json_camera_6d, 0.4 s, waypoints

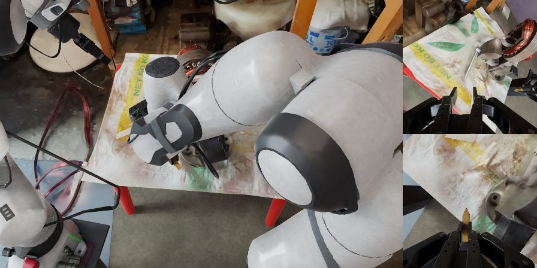R -78 65 1017, 0 56 83, 78 -52 35, 13. L -288 -222 1105, 63 52 58, 47 33 -82, 34. Camera 993, 0 -55 -83
{"right": {"position": [-0.078, 0.065, 1.017], "rotation": [-0.624, -0.646, 0.439, 0.781, -0.515, 0.352], "gripper": 0.013}, "left": {"position": [-0.288, -0.222, 1.105], "rotation": [0.612, -0.790, 0.034, 0.473, 0.331, -0.816], "gripper": 0.034}}

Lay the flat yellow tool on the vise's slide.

{"right": {"position": [0.001, 0.036, 1.008], "rotation": [-0.397, -0.765, 0.507, 0.918, -0.331, 0.219], "gripper": 0.000}, "left": {"position": [-0.244, -0.208, 1.165], "rotation": [0.710, -0.703, -0.035, 0.250, 0.299, -0.921], "gripper": 0.035}}
